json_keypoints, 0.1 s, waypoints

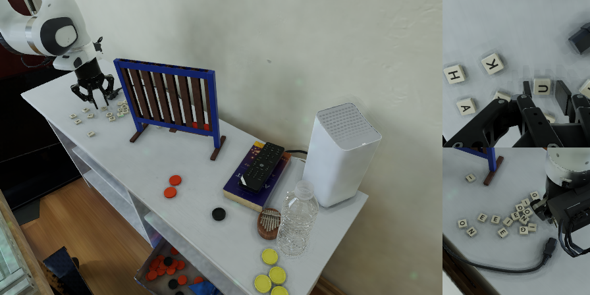R 438 310 24, -1 1 -100, 97 -26 -1, 34. Camera 181 -580 563, 49 54 -69, 71 -71 -5
{"arm": {"points": [438.6, 309.5, 144.4, 411.9, 317.2, 24.6, 464.0, 303.5, 24.2]}}

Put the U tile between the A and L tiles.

{"arm": {"points": [439.3, 307.6, 145.3, 413.4, 314.2, 25.3, 465.1, 300.6, 25.3]}}
